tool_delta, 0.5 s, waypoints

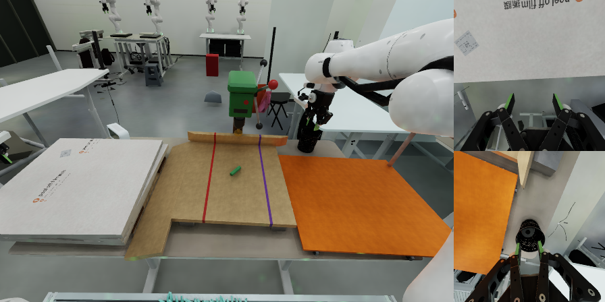R 410 441 767, -1 100 0, -37 0 93, 44. L -750 472 457, 10 99 0, -3 0 -100, 82. Camera 576, 2 62 79, 100 -3 0

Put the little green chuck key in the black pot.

R522479462501501494499 L500500500500500500500
